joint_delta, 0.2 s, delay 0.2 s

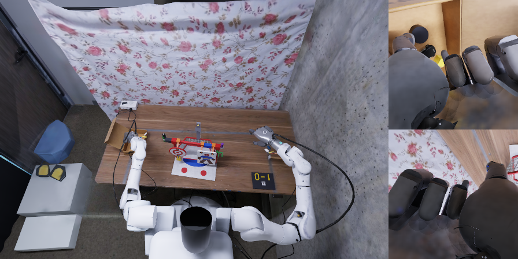R joints -71 -59 33 -107 -27 39 30, 518 -346 321, 41 13 -90, -86 -28 -43, 43, tips -43 -135 237, -42 -188 237, -13 -139 139, 5 -144 129, 24 -149 124. L joints 41 27 6 -88 94 14 -55, 595 473 75, -16 32 -93, 74 66 9, 56, tips -63 135 227, -62 201 227, -25 148 130, -6 152 122, 13 163 111. Camera -184 -19 1426, 56 3 -82, 3 -100 -1

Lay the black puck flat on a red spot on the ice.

R500500500500500500500502t500500500i500500500 L491497498510493494498503i500500500m500500500
